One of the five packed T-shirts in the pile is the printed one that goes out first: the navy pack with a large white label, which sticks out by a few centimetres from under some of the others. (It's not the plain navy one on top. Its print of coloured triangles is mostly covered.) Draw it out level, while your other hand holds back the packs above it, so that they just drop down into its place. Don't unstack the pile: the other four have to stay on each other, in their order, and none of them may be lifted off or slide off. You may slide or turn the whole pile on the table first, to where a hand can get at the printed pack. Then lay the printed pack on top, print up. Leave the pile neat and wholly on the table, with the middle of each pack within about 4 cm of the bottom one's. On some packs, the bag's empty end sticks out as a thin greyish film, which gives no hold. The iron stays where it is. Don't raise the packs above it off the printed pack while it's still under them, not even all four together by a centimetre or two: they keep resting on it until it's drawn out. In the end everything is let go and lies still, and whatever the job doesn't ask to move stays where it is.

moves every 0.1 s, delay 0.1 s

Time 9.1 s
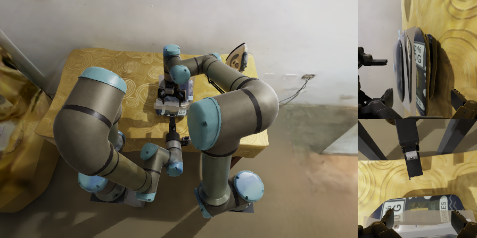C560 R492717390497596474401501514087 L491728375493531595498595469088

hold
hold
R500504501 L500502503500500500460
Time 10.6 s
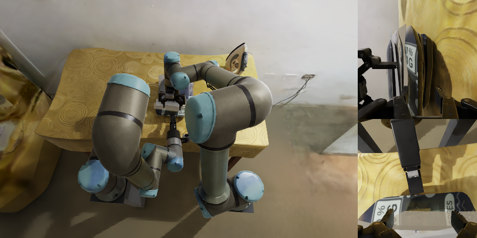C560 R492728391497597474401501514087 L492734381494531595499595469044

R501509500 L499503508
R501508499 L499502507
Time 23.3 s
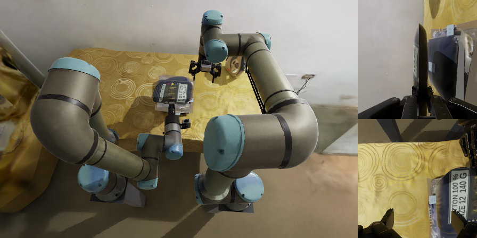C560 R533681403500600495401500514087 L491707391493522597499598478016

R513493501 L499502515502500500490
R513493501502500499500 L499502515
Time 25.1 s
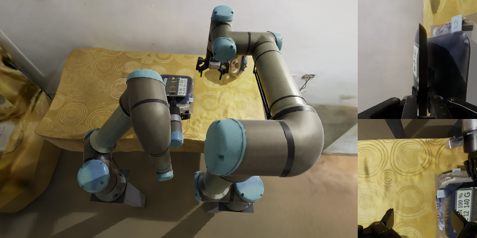C560 R540676404500600499401500514087 L492715408493519598499598481020

L500506498500501501511
L500506498
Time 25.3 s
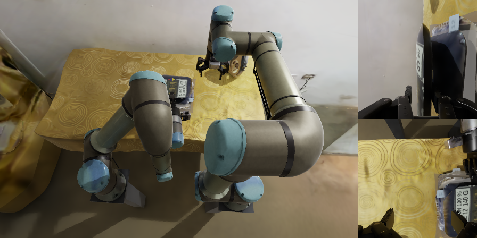C560 R540676404500600499401500514087 L492716408493519598499598481034

L500506498
L500506498
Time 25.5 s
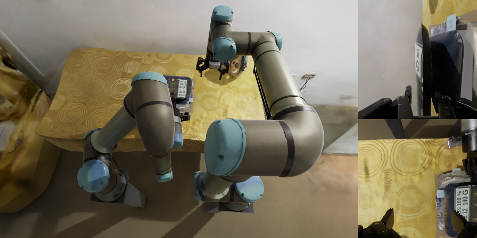C560 R540676404500600499401500514087 L492717408493519598499598481034

L500505499
L500505498
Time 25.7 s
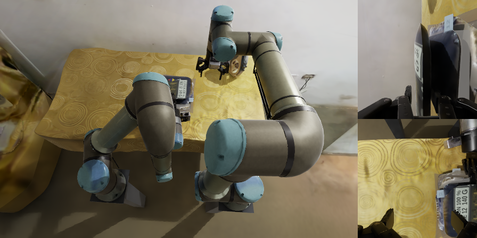C560 R540676404500600499401500514087 L492718408493519598499598481034

L500504499
L500504499
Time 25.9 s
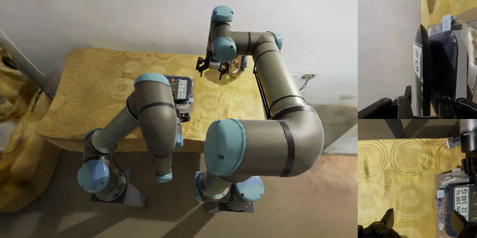C560 R540676404500600499401500514087 L492719407493519598499598481034

L500504499
L501504499
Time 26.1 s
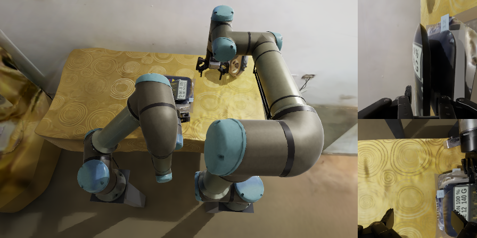C560 R540676404500600499401500514087 L492720407493519598499598481034

L501504499
L500504499
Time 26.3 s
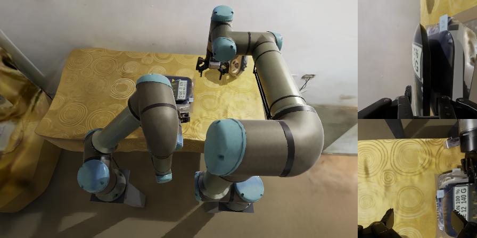C560 R540676404500600499401500514087 L492720407493519598499598481034

L500503499
L500502499
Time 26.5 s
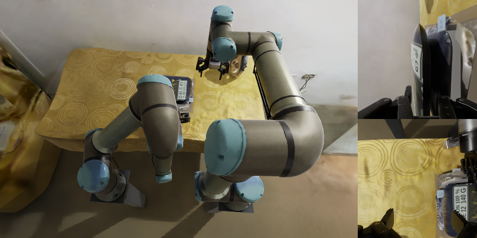C560 R540676404500600499401500514087 L492721407493519598499598481034

L500502499
L500503499
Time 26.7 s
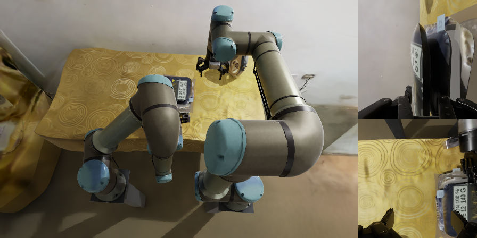C560 R540676404500600499401500514087 L492721407493519598499598481034

L500503499
L500503499
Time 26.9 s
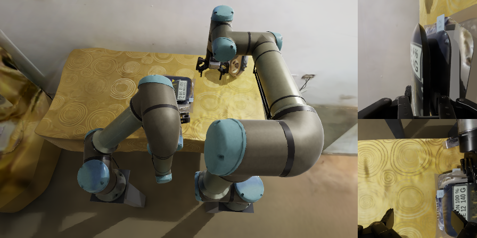C560 R540676404500600499401500514087 L492722407493519598499598481034

L500503499
L500503499
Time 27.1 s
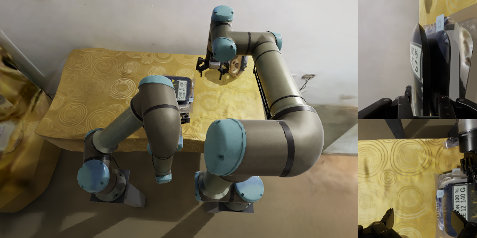C560 R540676404500600499401500514087 L492722407493519598499598481034

L501503499
L501502500
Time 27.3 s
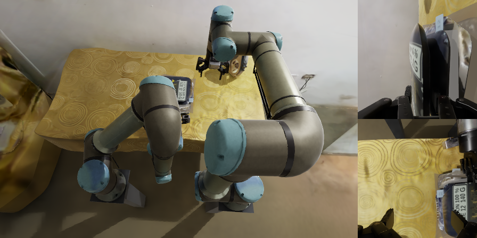C560 R540676404500600499401500514087 L491722407493519598499598481034

hold
hold
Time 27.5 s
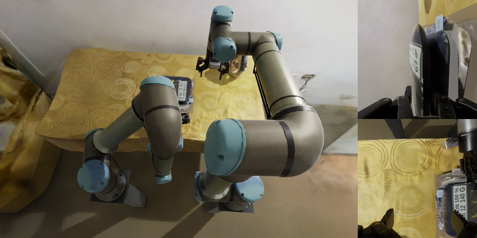C560 R540676404500600499401500514087 L492723407493519598499598481034

hold
hold
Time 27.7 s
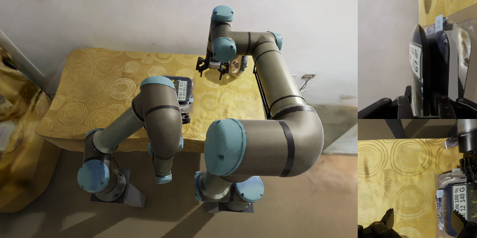C560 R540676404500600499401500514087 L492723407493519598499598481034

L500503498
L499505497
L499505493
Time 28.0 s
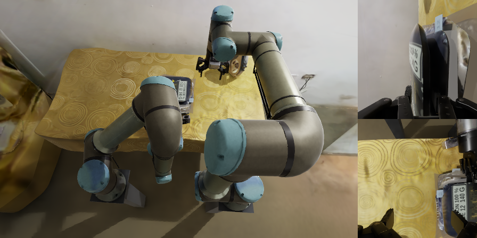C560 R540676404500600499401500514087 L492723407493519598499598481034

L500505491
L500502487
